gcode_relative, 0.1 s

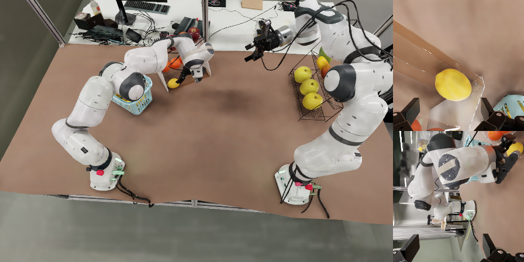R 511 -202 407, -41 87 -25, 18 -20 -96, 89. L 596 171 106, 12 54 -83, -96 28 5, 89. Camera -286 2 1112, 44 2 -90, 7 -100 1

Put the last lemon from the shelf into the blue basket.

T1 G91 G1 X0.0 Y0.0 Z0.0 A0.0 B0.0 C0.0 S89.3
T2 G91 G1 X-0.3 Y-0.4 Z-0.2 A0.0 B0.0 C0.0 S89.1
